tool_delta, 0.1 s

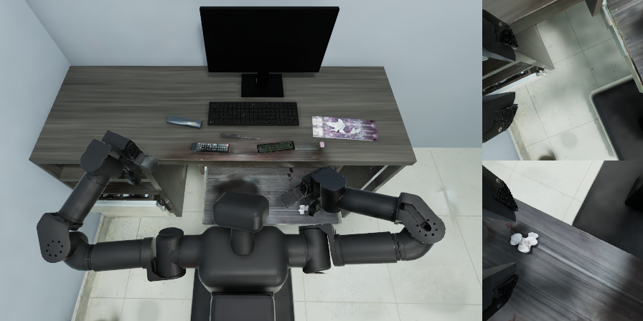R 271 1095 377, 4 100 -4, -45 5 89, 59. L -403 986 469, 0 100 0, -43 0 -91, 45. Camera 1159, 0 88 48, 100 0 0

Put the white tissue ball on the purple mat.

R490499501501514495499 L500500500500500500501
